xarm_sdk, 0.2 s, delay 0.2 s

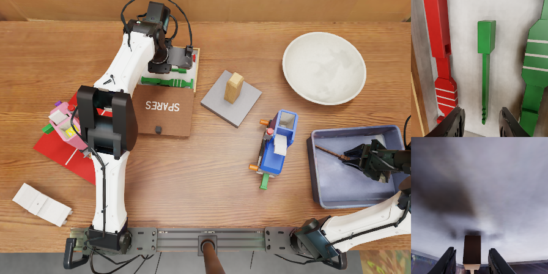R 236 -426 24, 23 46 -85, -90 44 -1, 27. L 540 147 68, 30 -5 -95, -95 5 -30, 24. Camera 55 23 816, 30 -1 -95, 0 -100 1
right.set_servo_cartesian([236.2, -425.9, 24.4, -179.7, 31.2, -115.8])
right.set_gripper_position(235)
left.set_servo_cartesian([540.2, 147.5, 68.4, -162.6, -1.8, -93.5])
left.set_gripper_position(211)

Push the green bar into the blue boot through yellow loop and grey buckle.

right.set_servo_cartesian([241.6, -436.6, 47.0, -175.8, 29.8, -113.4])
right.set_gripper_position(237)
left.set_servo_cartesian([531.8, 139.2, 59.6, -162.1, -1.5, -94.1])
left.set_gripper_position(206)
